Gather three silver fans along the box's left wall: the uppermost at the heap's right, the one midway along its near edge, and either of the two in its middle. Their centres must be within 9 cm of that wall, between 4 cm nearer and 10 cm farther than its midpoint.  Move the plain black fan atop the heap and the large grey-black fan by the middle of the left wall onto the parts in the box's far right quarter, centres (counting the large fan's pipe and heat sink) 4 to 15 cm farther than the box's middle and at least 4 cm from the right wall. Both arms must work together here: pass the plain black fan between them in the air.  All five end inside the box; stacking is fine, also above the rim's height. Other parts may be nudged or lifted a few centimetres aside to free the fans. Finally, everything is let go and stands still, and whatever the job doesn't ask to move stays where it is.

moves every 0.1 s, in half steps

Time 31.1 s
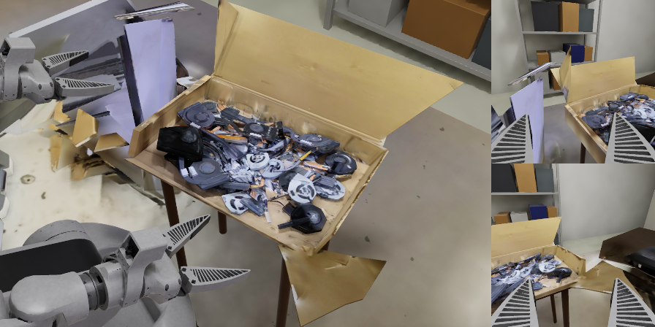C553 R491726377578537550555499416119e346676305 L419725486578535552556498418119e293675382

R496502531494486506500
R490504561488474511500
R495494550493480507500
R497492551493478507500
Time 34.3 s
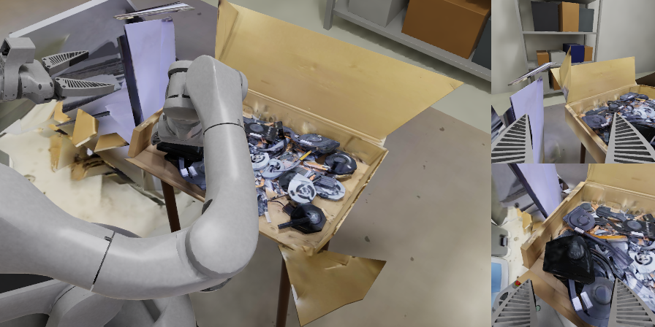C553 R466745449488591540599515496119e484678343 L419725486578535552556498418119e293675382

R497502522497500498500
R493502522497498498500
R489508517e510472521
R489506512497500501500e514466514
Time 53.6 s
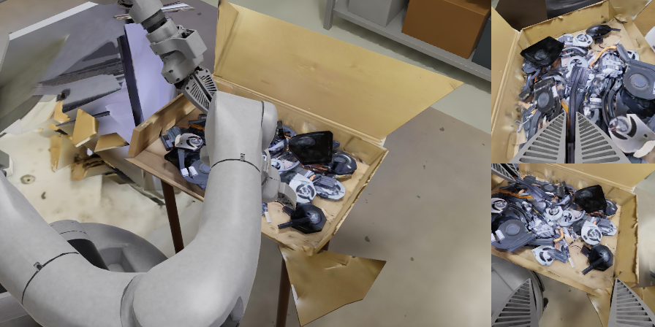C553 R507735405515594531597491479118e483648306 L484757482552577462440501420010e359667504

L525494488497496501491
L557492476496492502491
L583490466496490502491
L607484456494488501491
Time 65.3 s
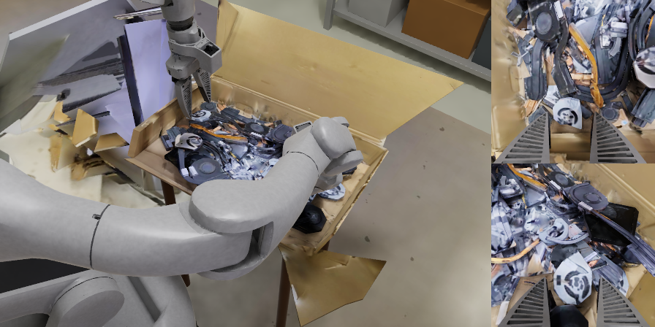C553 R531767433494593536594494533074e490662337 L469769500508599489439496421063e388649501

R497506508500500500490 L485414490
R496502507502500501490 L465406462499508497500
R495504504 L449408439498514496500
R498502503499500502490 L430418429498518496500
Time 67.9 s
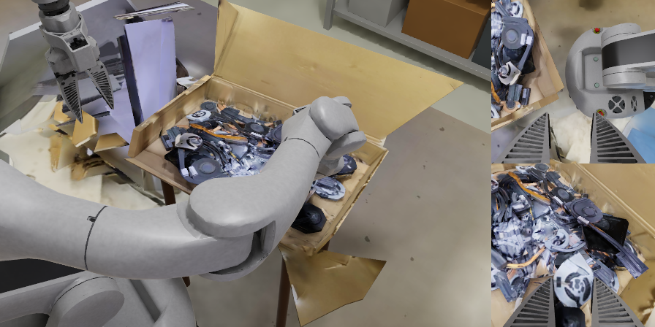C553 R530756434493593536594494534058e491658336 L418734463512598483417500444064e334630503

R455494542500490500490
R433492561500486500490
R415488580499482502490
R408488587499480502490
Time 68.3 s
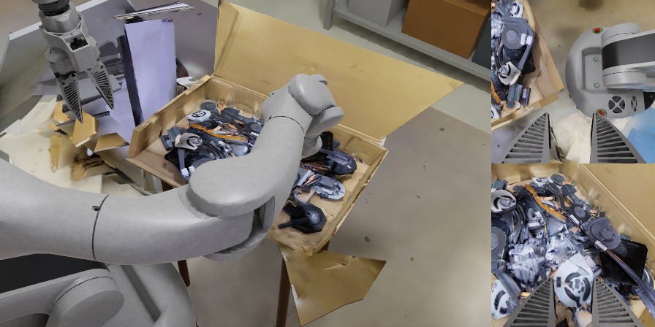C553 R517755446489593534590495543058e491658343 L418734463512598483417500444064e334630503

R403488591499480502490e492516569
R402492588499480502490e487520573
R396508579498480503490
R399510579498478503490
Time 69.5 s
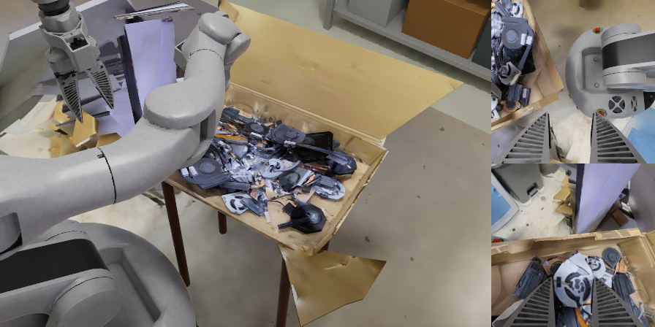C553 R468765487476594525569498572058e471669385 L418734463512598483417500444064e334630503

R493544500
R496532499
R500518500
R501510498
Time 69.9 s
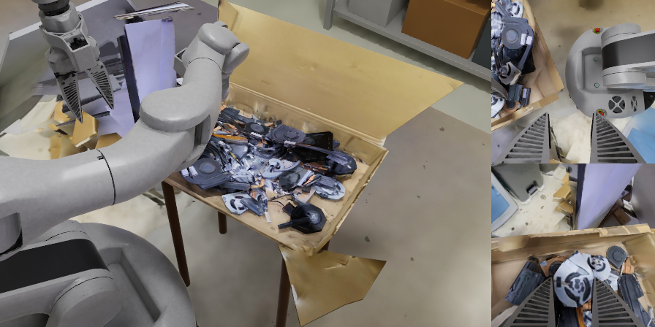C553 R467770487476594525569498572058e469672386 L418734463512598483417500444064e334630503

R501504498
hold
hold
hold
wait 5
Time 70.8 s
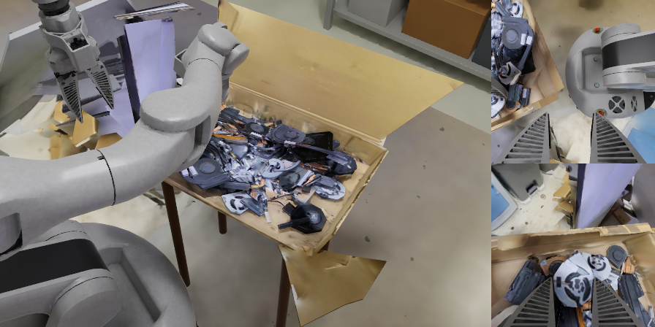C553 R467770487476594525569498572058e469673385 L418734463512598483417500444064e334630503

R500500500502500501519
R500498500502500501519
R500498500500500500518
R499496502500500500505
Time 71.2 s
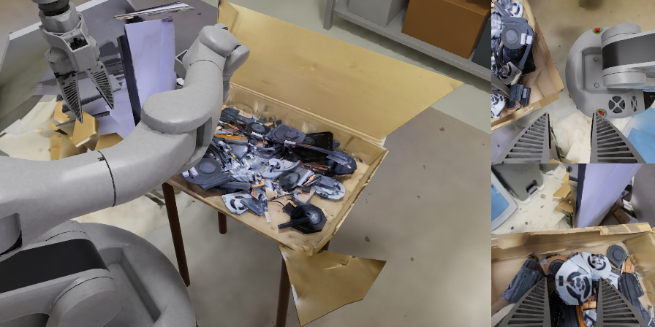C553 R467770487476594526569498573074e470672385 L418734463512598483417500444064e334630503

R501478498
R506460494
R513438485500496500500
R516426477498490499500
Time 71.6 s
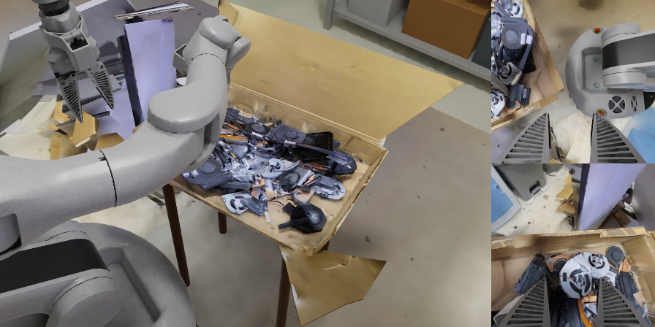C553 R468763485476594524566498575075e474668382 L418734463512598483417500444064e334630503

R525436463499472494500
R530450452498458492500
R532458445499452490500
R532458445499452490500
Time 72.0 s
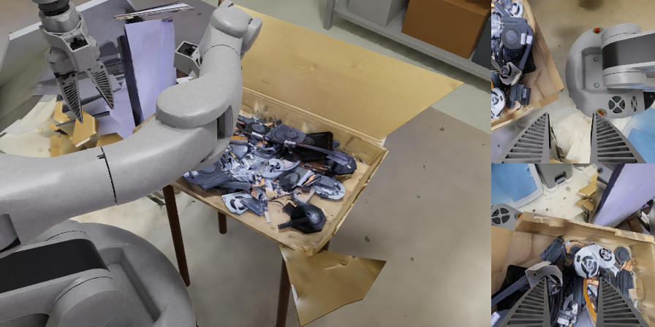C553 R473754474475595516542496591075e480661378 L418734463512598483417500444064e334630503

R530464441498452489500
R529466442498452489500
R527472441499452490500e522454478
R529476440499452490500e520452477
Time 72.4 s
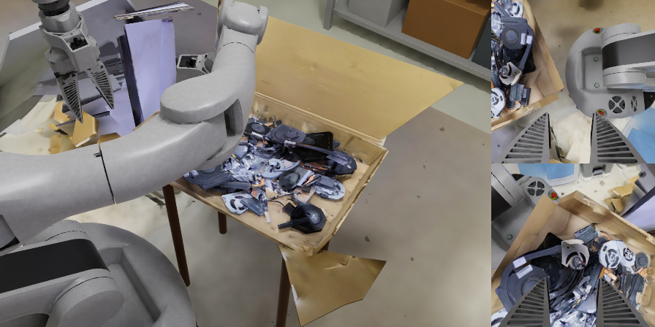C553 R478750461478597506509496600075e484655373 L418734463512598483417500444064e334630503

R528474444499452490500
R529482440499452490500
R526492436498452492500
R526494433497452491500e513456480
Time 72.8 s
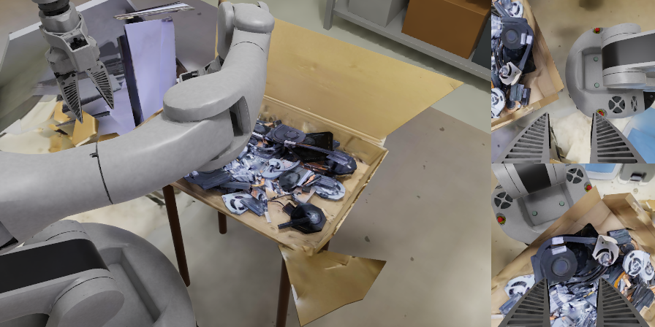C553 R483749448483599498474498597075e487649369 L418734463512598483417500444064e334630503

R524500432498452489500e512448479
R522492442501452488500
R522498438499452490500
R522504435498452492500
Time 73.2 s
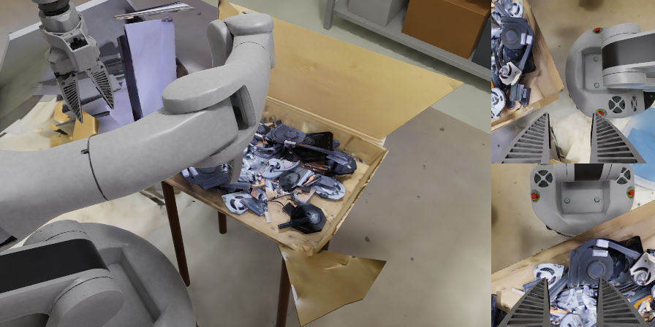C553 R487750435492599492443502582075e489642364 L418734463512598483417500444064e334630503

R519504436498454492500e507464476
R517504439498456492500e508462474
R516494462500468493500
R510496475501480496500
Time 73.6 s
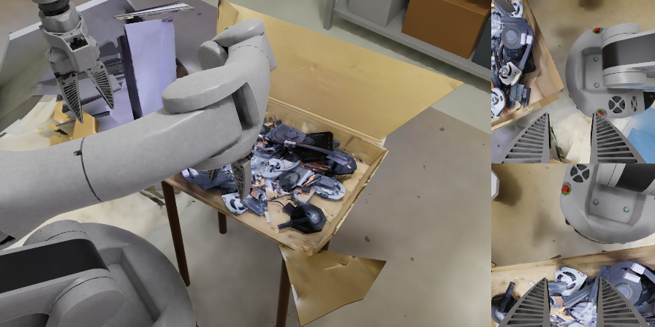C553 R490751424500600490424506564075e490638359 L418734463512598483417500444064e334630503

R506498487499490497500
R502498497
R503496502
R503496502
R503498502
R503498502
R503498502
R503498502
R503498502
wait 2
R501520498
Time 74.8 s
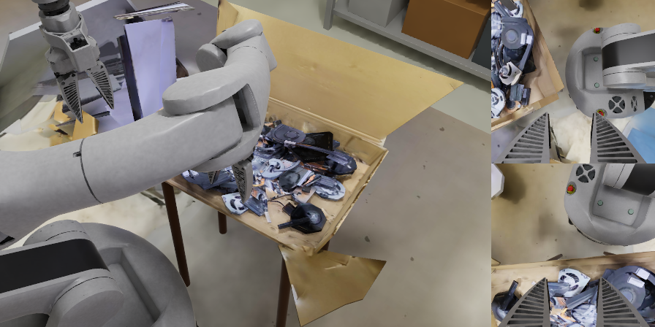C553 R491751423501599490422507562075e491638359 L418734463512598483417500444064e334630503

R501542496501500503500
R497556493
R496560492499498504500
R492546494
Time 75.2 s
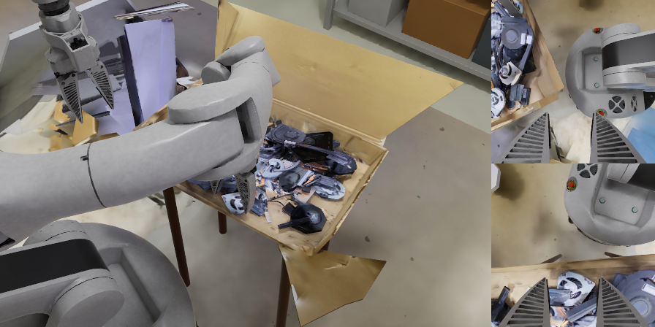C553 R492761422500600490421506561075e491644359 L418734463512598483417500444064e334630503

R492532494
R494522498
R496520499
R498514503500510500500
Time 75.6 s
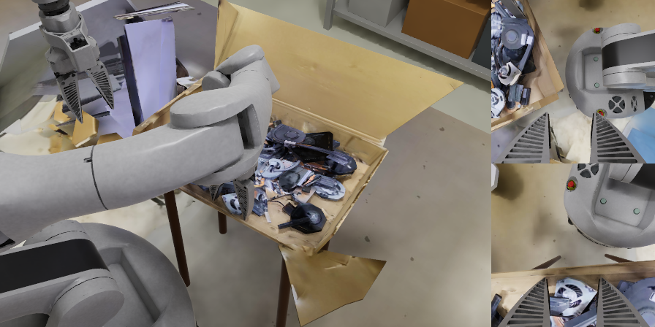C553 R491764421499599490421506561075e490646359 L418734463512598483417500444064e334630503

R498508506500518500500
R500506507500520500500
R500506507498520499500
R499508502498512499500
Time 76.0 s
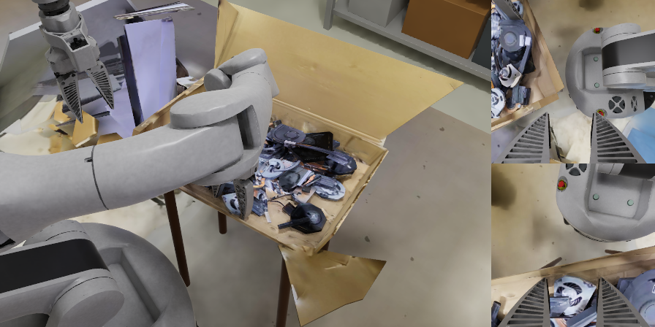C553 R491765423499599490430506571075e490647359 L418734463512598483417500444064e334630503

R497510501e501512496
R497508498
R497506498
R497504498500502500460
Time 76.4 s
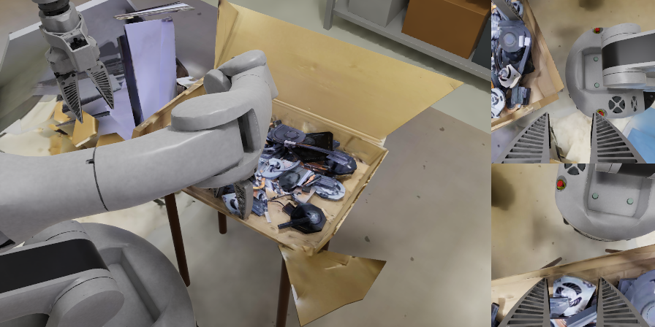C553 R492766423499599489430507571069e490648359 L418734463512598483417500444064e334630503

R497504498500500500460
R492502504503502502460
R492500504503502502460
R492500504502500501460
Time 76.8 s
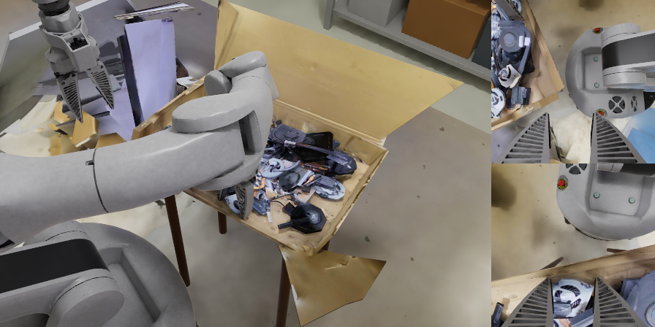C553 R492766422500599489431507572064e490648360 L418734463512598483417500444064e334630503

R492494504492500509490
R492488504482500517490
R497484501475498519490
R496484499475498519490
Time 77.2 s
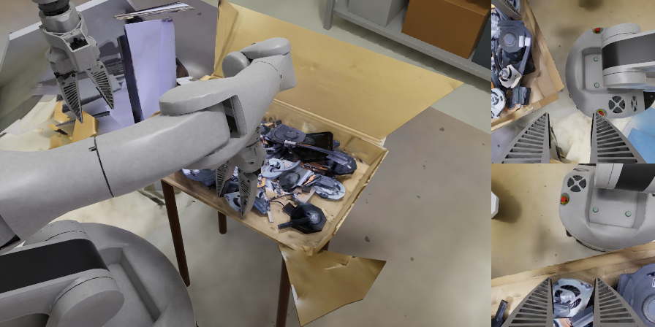C553 R492762422489597477430509571063e485653371 L418734463512598483417500444064e334630503

R491484492481498514490
R486482488486498510490e457542550
R483482482494498506490
R487474484
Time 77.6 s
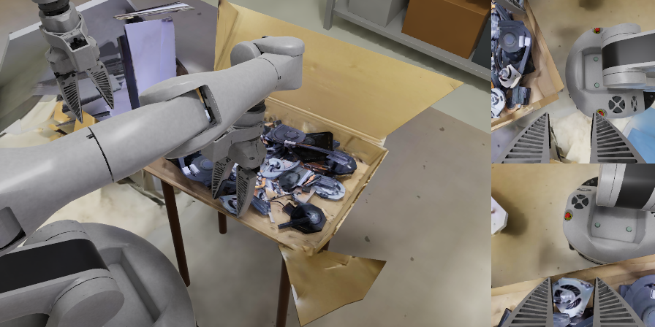C553 R489759419483594469429510570063e480657379 L418734463512598483417500444064e334630503

R494460484504500498490
R497454486507502493490e535378459
R501450496511502491490e526376455
R506444506516500487490
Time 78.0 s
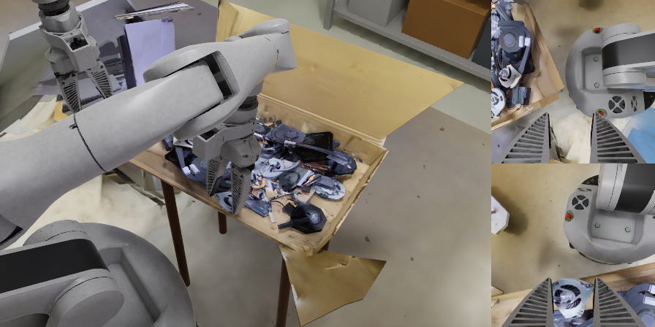C553 R488751416487596474429510570063e486638371 L418734463512598483417500444064e334630503

R506464506510500492490
R502484504
R499496504
R498498503
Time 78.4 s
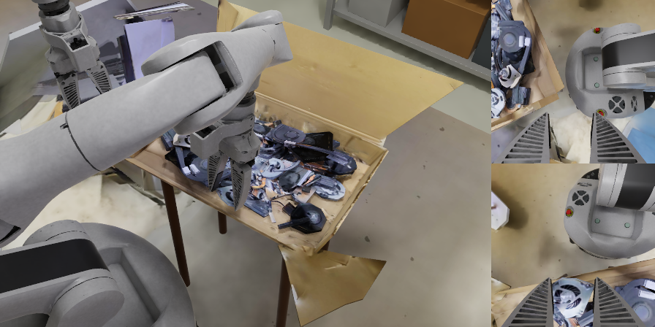C553 R489748416490597477430510570063e487631368 L418734463512598483417500444064e334630503

hold
R496498502
R494500501
R496500502
R496500502
hold
R496500502
R496500502
R496500502
R491498518503506499490
R486496532506510499490
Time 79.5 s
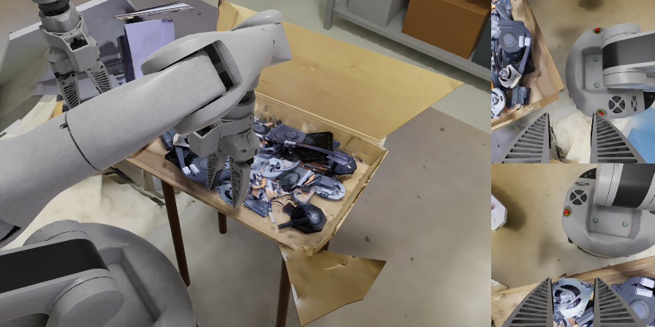C553 R488748417490597477431509571063e487631368 L418734463512598483417500444064e334630503

R474494567508520496490
R463492598509528494490
R457492618510532492490
R457494625512536493490
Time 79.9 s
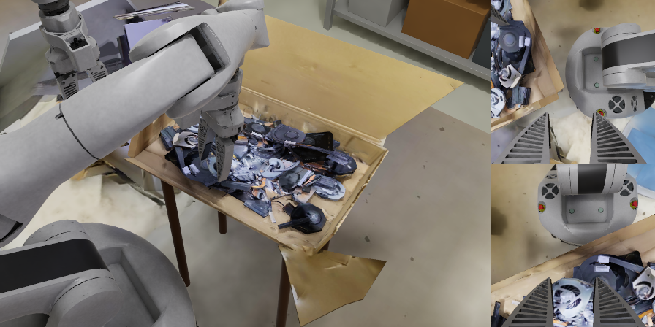C553 R480746438489599487448506585063e483630375 L418734463512598483417500444064e334630503

R456504627513538492490
R455514624511538491490
R452524625510536492490
R454530623512536493490
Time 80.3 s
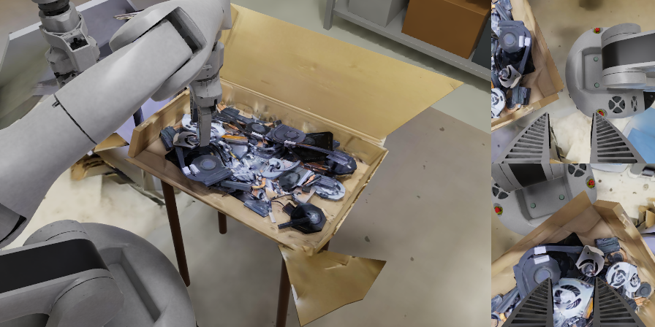C553 R472749464493600498472500596063e476634386 L418734463512598483417500444064e334630503

R452538622512538493490
R451540624512538493490
R452546607509534494490e429594559
R453552591508530496490e419606549
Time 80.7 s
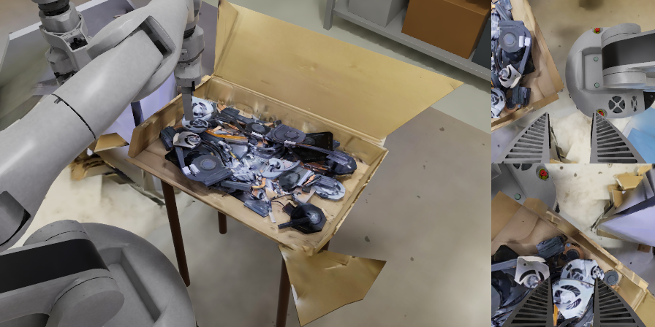C553 R465755488499600507497493600063e464648398 L418734463512598483417500444064e334630503

R470564548503518499490
R480568515
R487554501
R488540497
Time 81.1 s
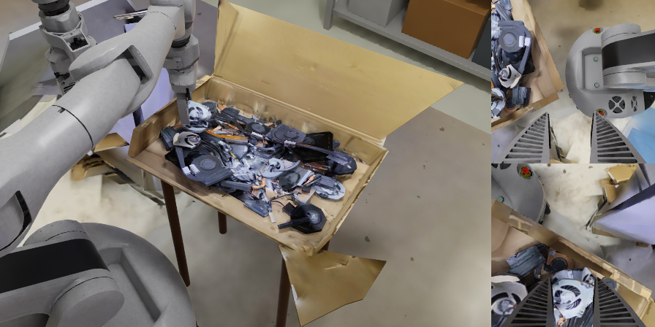C553 R462765492500600509502491600063e453662402 L418734463512598483417500444064e334630503

R493522496e492520497
R496510495
R496504499
hold
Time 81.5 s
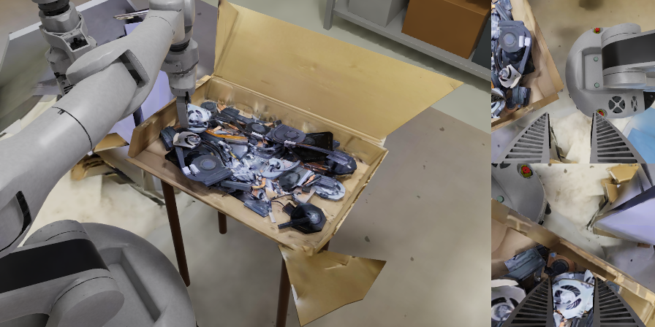C553 R462767492500600508502492600063e452664402 L418734463512598483417500444064e334630503

hold
R497502498
R497502498
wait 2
R498502499500500500515e509492497
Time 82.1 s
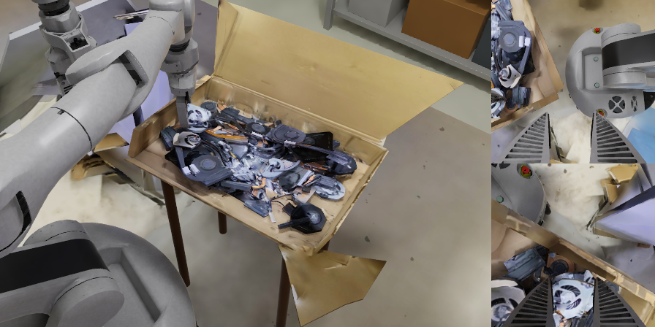C553 R462767492499600508502492600063e452664402 L418734463512598483417500444064e334630503

R498500499500500500515e511494498
R501494503503500499514
R502494504
R503480502e511492498
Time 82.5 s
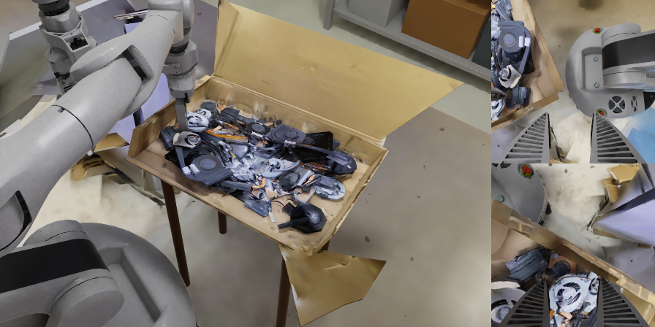C553 R461766492500600508501492600076e455661401 L418734463512598483417500444064e334630503

R502468501e514484497
R501450496
R509426497
R509412504
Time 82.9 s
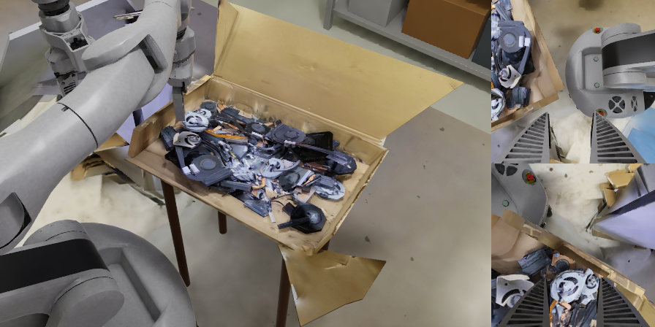C553 R461756491499600508501492600076e460654400 L418734463512598483417500444064e334630503

R511412502
R508434503
R506454502
R504478501
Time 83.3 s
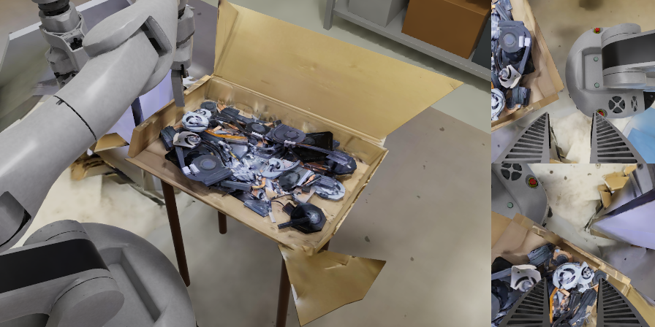C553 R461745491500600509502491600076e462647399 L418734463512598483417500444064e334630503

R503490502
R502496501
hold
hold
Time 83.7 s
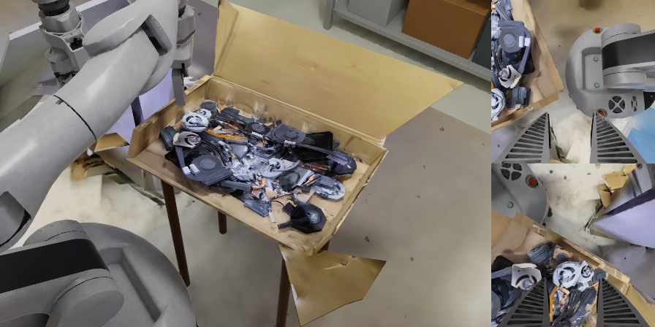C553 R462745491500600509502491600076e463646399 L418734463512598483417500444064e334630503

hold
hold
hold
hold
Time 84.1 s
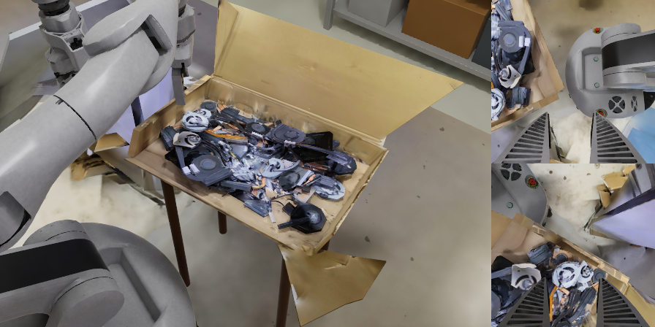C553 R462744491500600509502491600076e463646399 L418734463512598483417500444064e334630503

hold
hold
hold
hold
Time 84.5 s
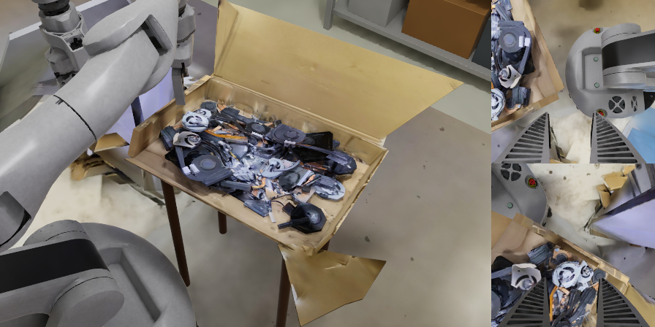C553 R462744491500600509502491600076e463646399 L418734463512598483417500444064e334630503

hold
hold
hold
hold
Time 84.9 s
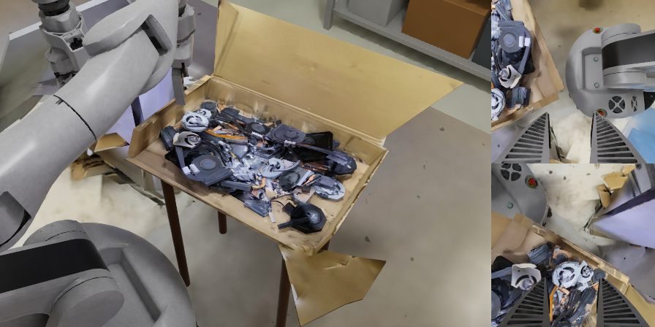C553 R462744491500600509502491600076e463646399 L418734463512598483417500444064e334630503

done
